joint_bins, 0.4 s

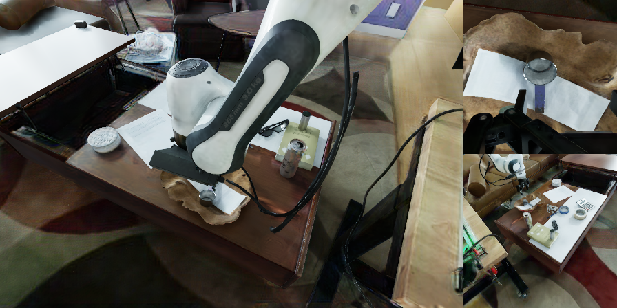R joints 27 70 -3 -84 8 157 90, 605 257 131, 2 2 -100, 95 30 2, 87. Camera 331 504 673, 36 -54 -76, -81 -59 4

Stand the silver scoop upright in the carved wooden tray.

128 129 128 129 128 128 128 254
